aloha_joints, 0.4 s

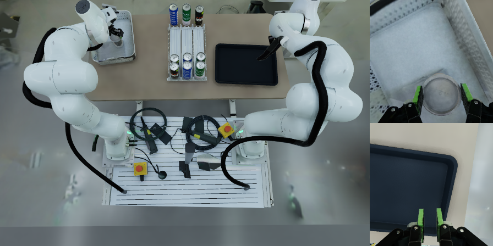R joints 7 -19 -18 -135 -7 118 -10, 438 -504 153, 0 0 -100, 8 -100 0, 19. L joints -13 -1 14 -134 -11 150 24, 579 414 85, 30 -8 -95, -26 -97 0, 65. Camera -242 6 1151, 24 0 -97, -1 -100 0
[-0.219, -0.024, 0.241, -2.340, -0.194, 2.615, 0.426, 0.77, 0.119, -0.324, -0.316, -2.364, -0.124, 2.056, -0.170, 0.23]

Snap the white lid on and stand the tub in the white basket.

[-0.221, -0.019, 0.241, -2.345, -0.200, 2.627, 0.431, 0.29, 0.119, -0.324, -0.316, -2.364, -0.124, 2.056, -0.170, 0.23]
